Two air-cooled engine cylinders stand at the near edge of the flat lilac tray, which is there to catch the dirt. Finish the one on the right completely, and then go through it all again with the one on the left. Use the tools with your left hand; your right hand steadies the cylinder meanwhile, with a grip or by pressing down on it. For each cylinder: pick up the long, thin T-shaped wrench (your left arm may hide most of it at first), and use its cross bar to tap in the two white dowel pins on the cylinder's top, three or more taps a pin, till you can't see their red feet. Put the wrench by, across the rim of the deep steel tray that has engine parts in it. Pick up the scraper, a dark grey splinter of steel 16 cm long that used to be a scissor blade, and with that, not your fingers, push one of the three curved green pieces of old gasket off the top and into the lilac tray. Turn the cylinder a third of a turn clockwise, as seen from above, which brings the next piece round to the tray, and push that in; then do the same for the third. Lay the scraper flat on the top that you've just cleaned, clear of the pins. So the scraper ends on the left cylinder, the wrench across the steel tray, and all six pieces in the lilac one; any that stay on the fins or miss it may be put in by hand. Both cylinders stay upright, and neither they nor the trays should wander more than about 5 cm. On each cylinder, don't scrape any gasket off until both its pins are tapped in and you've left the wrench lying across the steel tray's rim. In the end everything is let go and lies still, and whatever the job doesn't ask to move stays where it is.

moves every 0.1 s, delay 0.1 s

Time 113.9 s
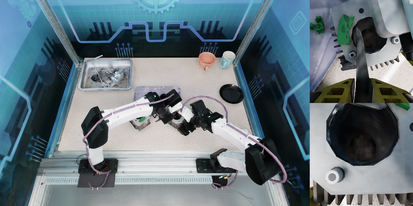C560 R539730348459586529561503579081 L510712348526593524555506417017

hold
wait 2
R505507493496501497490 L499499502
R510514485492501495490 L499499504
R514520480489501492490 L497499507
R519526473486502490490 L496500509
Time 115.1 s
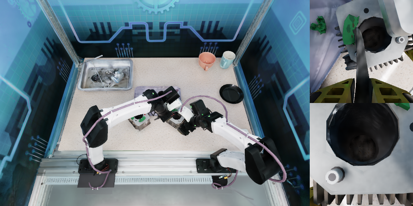C560 R539730348459587528561503579081 L509711350528594521554502416017

R520526474487502490490 L485507522506499496490
R519526474487502491490 L484505532507498495490
R519526474487502491490 L482505541508496496490
R519526474487502491490 L482498544508494500490
R518526473487501491490 L483492541508494502490
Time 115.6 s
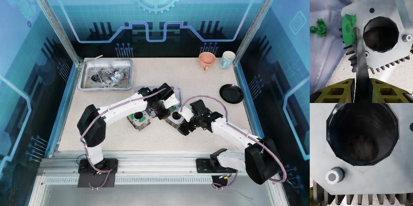C560 R539730348459587528561503579081 L504713358533592521555499416017

R513519480491501493490 L495487522505499504490
R507511488495501496490 L501484509503502504490
R506509491496501497490 L499491502501502505490
R506507494497501498490 L496500498500501505490
R504505495498501499490 L495506497500501505490
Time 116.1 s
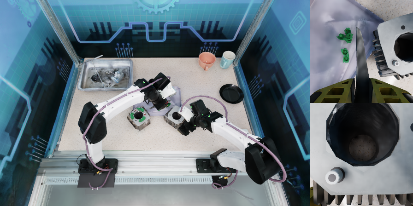C560 R539730348459587528561503579081 L503707365533591525556502417017

R502504497 L496507498500500504490
R500502498500500500490 L498505499501500503490
R499500501501501501490 L498505499501500503490
R499499502 L498504500
R499499502 L499504500
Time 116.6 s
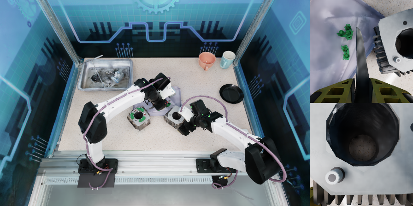C560 R539730348459587528561503579081 L502707365531592524556503417017

R499499502 L500503499
R500499502 L500502499
R500499502
R499499502
R499499502
R499499502
R500499502
R499499502
R499499502
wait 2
R500500501501501501514
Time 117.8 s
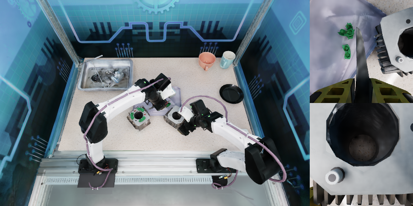C560 R539730348459587528561503579081 L502708365529592525556504417017

R501500501501500501513
R500500500501500501512
R496496501501497502500
R494495501502497503500
R494495501502497503500
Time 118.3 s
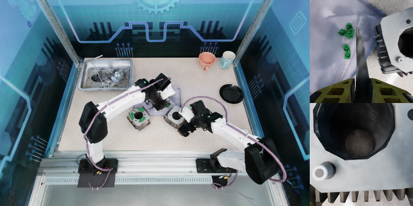C560 R541732348462588529564502577092 L502708365529592525556504417017

R494495501502497503500
R494495501502497503500
R497494500501497503500
R499493499501497502500
R504491496501497501500 L502500498501498499490
R509490493 L504500496503496497490
R513485490500498500500 L508498495505492494490
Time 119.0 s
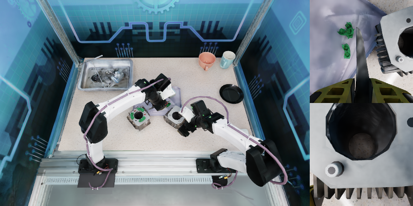C560 R541729347459586530562502578092 L502710363528593523556504417017

R515481487499497499500 L513491497508488490490
R514471488498497499500 L517480502511486487490
R511460491498496499500 L518471506513486484490
R508453493498496500500 L518470508513486484490
R519462496498492501500 L516472508513485485490
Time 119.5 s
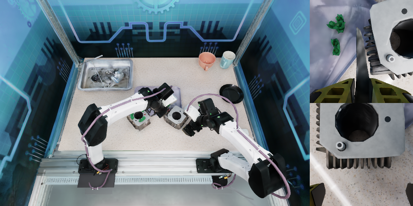C560 R545717346458585532561500579092 L504714358528591529563505422017

R530474497497488501500 L517474507512485485490
R535483498497486501500 L516475506512486485490
R532492499497480502500 L517475505512486485490
R530498500499475504500 L517474505512486484490
R530501502500474505500 L518473505512486484490
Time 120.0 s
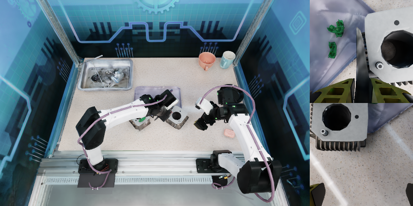C560 R559710350456585529557501582092 L508715355529588538571507429017

R526500502501474506500 L522475501513484483490
R520497502502475506500 L524476498513483483490
R511496499502480505500 L521476500511486484490
R501495495501486505500 L520477502510486484490
R495495492499491505500 L517479505510487485490
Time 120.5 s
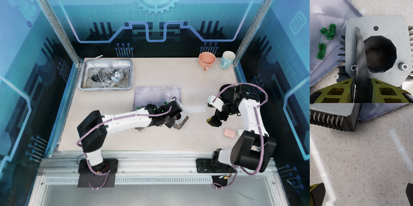C560 R571711354448583520536499593092 L515716349532582548578507438017

R494495493498495505500 L516481504509487486490
R495496494497497504500 L515483502508489487490
R496496495496498504500 L515486505507491488490
R496496495496499504500 L513490508506491490490
R496497495496500504500 L512492510506492491490
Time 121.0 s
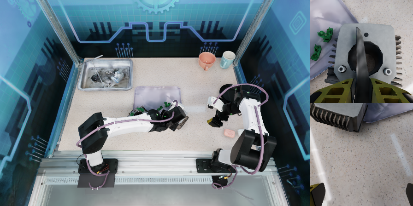C560 R570710353446582519532499595092 L519715347533577555583504444017

R497499495497500503500 L512494509505493492490
R498500497 L512496510505494493490
L511496511504495493490
L510495511504495493490
L509493510504495493490
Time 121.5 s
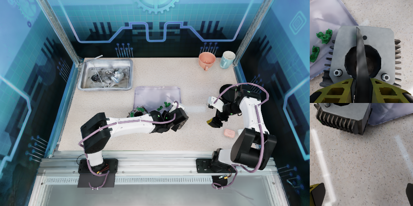C560 R569710352444581516531503595092 L520717348532576557584504446017

L508491509504495493490
L507491509504495493490
L507491509504496494490
L507492508503496494490
L505493507503497495490
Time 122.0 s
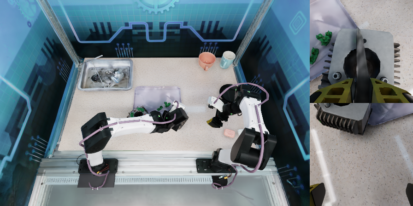C560 R569710352444581516531503595092 L522716349534574559585503448017

L504495505502497496490
L502496504501498497490
L501498502
hold
hold
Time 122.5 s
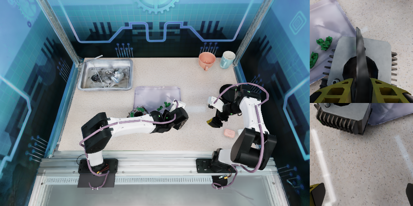C560 R569710352444581516531503595092 L523715350535571561587500450017

hold
L502501503
L504502505500499501490
L508503509500498501490
L512500514500497500490
L515495517501496498490
L513494519501495498490
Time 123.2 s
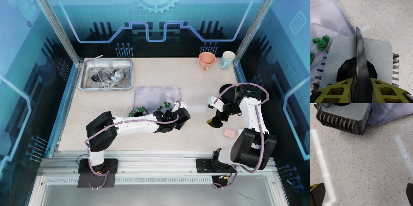C560 R569710352444581516531503595092 L526719352533572561587501451017

L507494515501495499490
L505496514500496500490
L503497512500496500490
L503498512500496501490
L501499509500497501490
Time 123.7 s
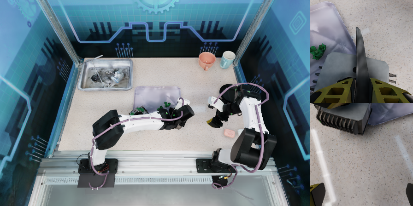C560 R569710352444581516531503595092 L530719356532571563589500455017

L499501507
L497502505
L497502505
L498504505
L498505504
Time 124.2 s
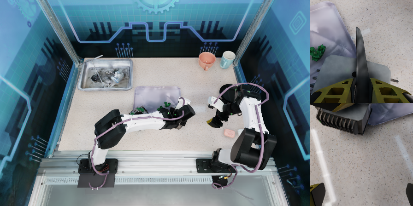C560 R569710352444581516531503595092 L530720357531571563590500456017

L498504504
L498502504
L497503504
L497503504
L497503503
